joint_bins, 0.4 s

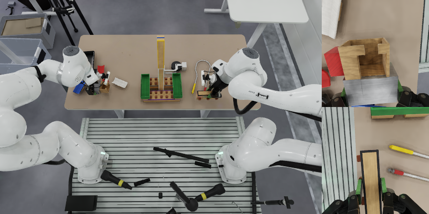R joints 56 -49 -42 -163 -20 126 -55, 312 -267 110, -2 27 -96, 100 3 -1, 32. L joints -38 -26 38 -157 24 135 74, 378 401 52, 1 1 -100, -100 7 -1, 72. Camera -192 -1 1043, 41 1 -91, 0 -100 -1

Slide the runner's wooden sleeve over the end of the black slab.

129 124 130 135 132 118 128 2 122 133 130 136 122 125 135 99
